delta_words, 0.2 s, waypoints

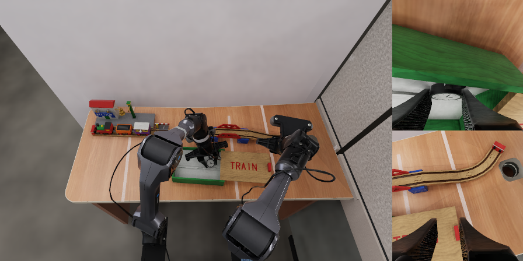R 281 722 362, 10 89 45, 98 0 -22, 24. L 60 891 371, 25 91 -32, 94 -16 28, 33. Camera 921, 0 86 50, 100 0 0

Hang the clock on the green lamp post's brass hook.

R right 0 open 1 L right 0 tipaway 0 close 5
